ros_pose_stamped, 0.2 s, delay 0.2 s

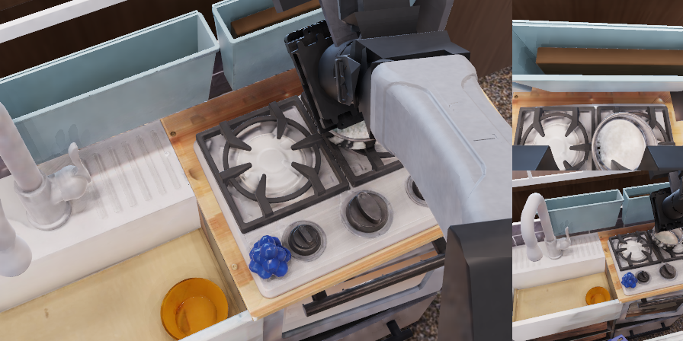R 360 -120 93, 61 -10 -79, -6 -99 8, 27. Camera 35 139 725, 42 -21 -88, -45 -89 0
pose: {position: {x: 0.3604, y: -0.1204, z: 0.0933}, orientation: {x: 0.945, y: -0.017, z: 0.322, w: 0.048}}
gripper: {position: 0.0273}

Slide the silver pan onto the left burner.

pose: {position: {x: 0.3587, y: -0.1191, z: 0.0809}, orientation: {x: 0.949, y: -0.006, z: 0.314, w: 0.040}}
gripper: {position: 0.0274}
